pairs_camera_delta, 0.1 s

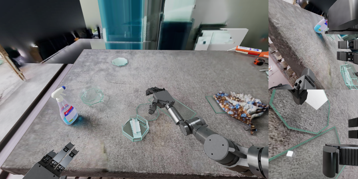R 124 99 872, -35 59 73, -19 71 -68, 123, tips -60 -28 152, -101 -167 146, -77 -188 143, -6 -90 65. L -294 324 544, 3 34 94, 14 -93 33, 78, tips -60 69 138, -74 155 130, -52 182 130, -11 105 32. Base. Camera 711, -1 -72 -69

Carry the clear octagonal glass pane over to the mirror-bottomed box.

R: position x=+0 y=+4 z=+5 grip=+1 thumb thumb_x=+0 thumb_y=+0 thumb_z=+0 index index_x=+0 index_y=+1 index_z=+0 middle middle_x=+0 middle_y=+1 middle_z=+0 ring ring_x=+0 ring_y=+0 ring_z=+0 | L: position x=+0 y=+0 z=+0 grip=+2 thumb thumb_x=+0 thumb_y=+1 thumb_z=+0 index index_x=+0 index_y=+0 index_z=+0 middle middle_x=+0 middle_y=+0 middle_z=+0 ring ring_x=+0 ring_y=+0 ring_z=+0 | base forward=+0 left=+0 turn_left=+0.0
